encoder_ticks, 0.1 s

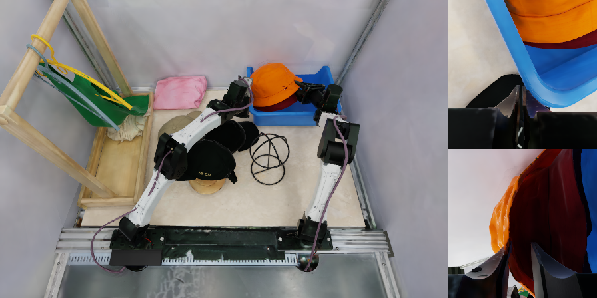R joints -15 138 95 31 -39 100, 637 -340 157, 90 41 -15, -26 22 -94, 24. L joints -40 148 140 -28 -3 -18, 528 -116 119, 66 -45 -59, -42 -88 20, 0. Camera -166 -38 983, 50 2 -87, 1 -100 -2
1879,3614,3128,2406,1602,3184,24,1597,3736,3638,1729,2010,1847,0

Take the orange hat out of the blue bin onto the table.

1870,3595,3098,2510,1643,3281,24,1597,3729,3618,1741,2011,1849,0
